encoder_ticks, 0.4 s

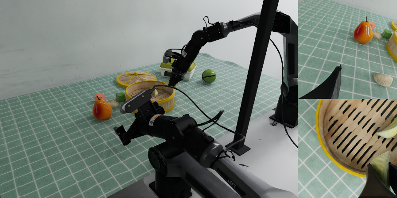R joints 40 108 -81 4 41 -8, 346 8 105, 30 32 -90, 72 -69 -1, 22. L joints 1 -1 -1 4 27 -18, 171 309 127, 93 4 -38, 13 -97 21, 100. Camera -335 594 511, 72 -50 -47, -57 -82 0
2502,3274,1131,2092,2515,1955,22,2056,2042,2035,2095,2352,1844,100

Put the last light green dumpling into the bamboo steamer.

2530,3401,944,2062,2584,2014,16,2056,2042,2035,2095,2352,1844,100
